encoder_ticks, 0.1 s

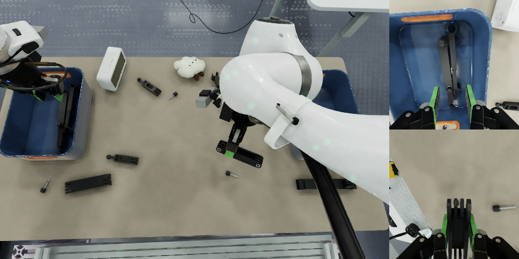R joints 24 23 -1 -99 19 96 -45, 462 -124 89, -47 14 -87, 77 -41 -48, 33. L joints -24 12 23 -107 -6 119 6, 608 377 130, 2 0 -100, -3 -100 0, 44. Camera 300 3 717, 33 -4 -94, -2 -100 3
2324,2307,2040,926,2263,3136,1534,33,1779,2185,2308,826,1976,3399,2112,44

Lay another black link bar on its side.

2307,2394,2060,1069,2298,3015,1507,0,1754,2146,2296,782,1998,3430,2129,44
